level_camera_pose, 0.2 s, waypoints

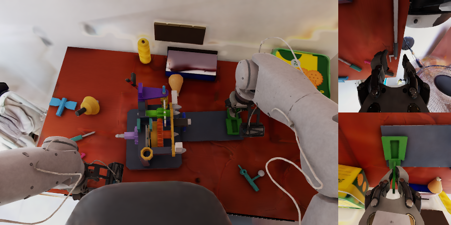R 224 800 325, 0 100 0, -100 0 -4, 5. L -246 800 74, 0 99 -11, -3 -11 -99, 36. Camera 852, 0 93 37, 100 0 0
R556700331500600500400500496005 L438700268500599489497489401036

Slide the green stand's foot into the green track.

R556700329500600500400500496000 L438700268500599489497489401037
